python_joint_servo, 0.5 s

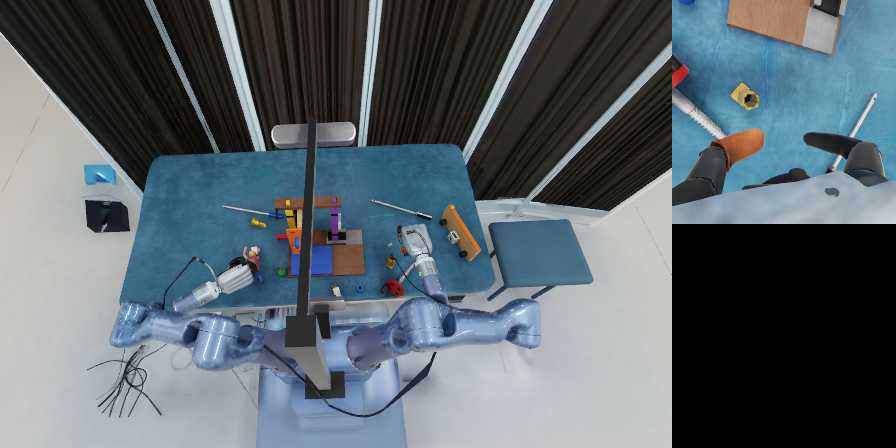R joints 0 -72 25 -121 -77 60 -48, 349 -267 176, 31 27 -91, 92 17 36, 31, tips 2 100 114, -8 127 135, -13 79 74, -29 85 66, -47 88 59. L joints -16 -79 -3 -60 137 84 55, 320 285 122, 76 9 -65, 14 -99 3, 33, tips -2 100 115, 14 132 135, 23 76 91, 36 82 76, 55 87 71. Camera -157 -29 1265, 47 -2 -88, -5 -100 -1
right.servo_j([-0.003, -1.257, 0.436, -2.120, -1.337, 1.041, -0.834])
right.gripper.move(0.031)
right.move_thumb(0.002, 0.100, 0.114)
right.move_index(-0.008, 0.127, 0.135)
right.move_middle(-0.013, 0.079, 0.074)
right.move_ring(-0.029, 0.085, 0.066)
right.move_little(-0.047, 0.088, 0.059)
left.servo_j([-0.288, -1.371, -0.057, -1.045, 2.398, 1.472, 0.957])
left.gripper.move(0.033)
left.move_thumb(-0.002, 0.100, 0.115)
left.move_index(0.014, 0.132, 0.135)
left.move_middle(0.023, 0.076, 0.091)
left.move_ring(0.036, 0.082, 0.076)
left.move_little(0.055, 0.087, 0.071)

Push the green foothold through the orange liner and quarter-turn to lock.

right.servo_j([0.117, -1.360, 0.361, -1.996, -1.483, 0.956, -0.805])
right.gripper.move(0.030)
left.servo_j([-0.288, -1.371, -0.058, -1.043, 2.397, 1.475, 0.954])
left.gripper.move(0.041)
left.move_thumb(-0.002, 0.101, 0.114)
left.move_index(0.014, 0.131, 0.135)
